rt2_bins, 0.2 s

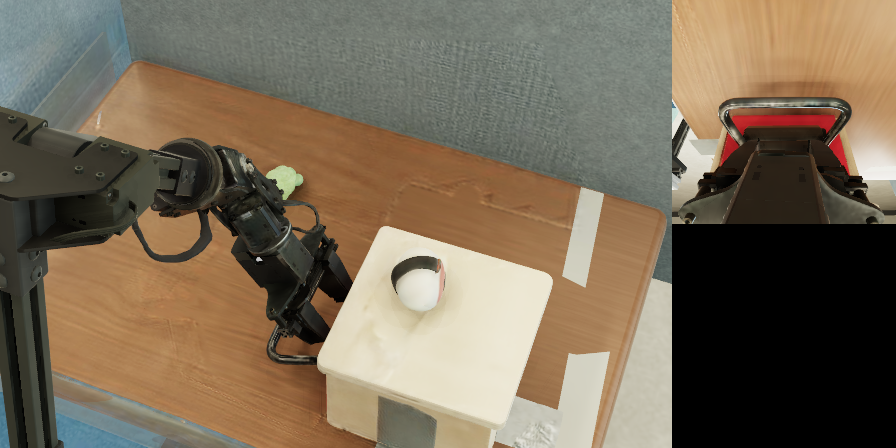R 291 -54 61, 5 -52 -85, 100 9 1, 39. Camera -190 -299 800, 58 29 -76, 44 -90 0

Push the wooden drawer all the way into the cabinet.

0 129 123 128 128 128 128 57
